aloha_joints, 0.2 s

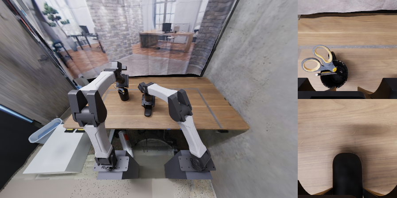R joints 36 136 118 -59 11 39, 396 33 37, 30 -2 -95, -7 -100 0, 60. L joints -2 111 104 -39 -1 -1, 501 232 182, 68 -1 -73, -1 -100 0, 47. Camera -61 22 634, 69 1 -73, 0 -100 -1
[-0.036, 1.944, 1.809, -0.684, -0.021, -0.024, 0.63, 0.635, 2.376, 2.066, -1.023, 0.200, 0.682, 0.82]

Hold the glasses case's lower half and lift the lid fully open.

[-0.103, 1.675, 1.353, -0.388, -0.077, -0.065, 0.62, 0.635, 2.376, 2.066, -1.023, 0.200, 0.682, 0.26]
